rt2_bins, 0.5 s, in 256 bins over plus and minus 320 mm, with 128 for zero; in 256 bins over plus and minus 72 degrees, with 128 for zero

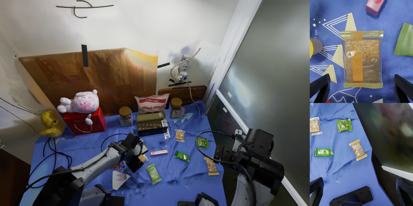R 150 -307 305, 43 -21 -88, -32 -94 7, 98. L 209 105 54, 21 -21 -95, -74 -67 -1, 88. Camera -84 5 864, 67 1 -74, 6 -100 3

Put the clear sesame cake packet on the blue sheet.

0 128 128 128 128 128 128 0 130 126 117 129 129 128 44
